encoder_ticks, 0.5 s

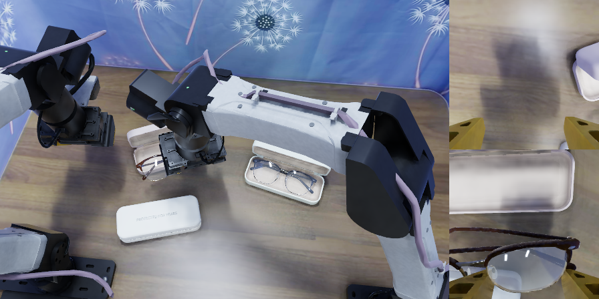R joints 64 122 104 -63 8 41, 216 89 87, 19 10 -98, 39 -92 -2, 50. L joints -8 70 53 -62 -4 -12, 228 289 112, 20 5 -98, 9 -100 -3, 59. Camera -118 -4 709, 50 5 -86, 10 -100 0
2776,3432,3235,1334,2135,2513,50,1956,2847,2650,1345,2004,1906,59

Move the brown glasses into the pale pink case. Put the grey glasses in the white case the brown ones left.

2772,3482,3308,1290,2145,2486,46,1959,2831,2643,1345,2022,1913,60
